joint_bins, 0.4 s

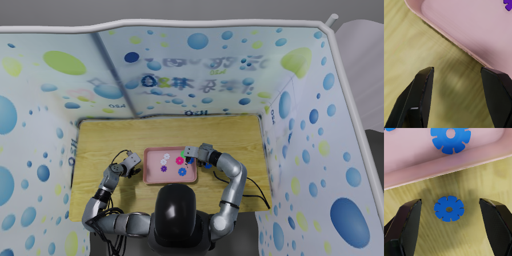R joints -105 -38 101 11 64 53 35, 288 -77 61, -1 7 -100, 98 -21 -3, 50. L joints -9 75 -3 -16 -34 44 -44, 244 228 62, 34 -39 -85, -76 -65 0, 40. Camera 44 -23 1134, 36 0 -93, 4 -100 2

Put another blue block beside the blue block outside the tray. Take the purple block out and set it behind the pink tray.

126 133 129 130 122 121 134 155 118 112 129 99 112 170 162 124
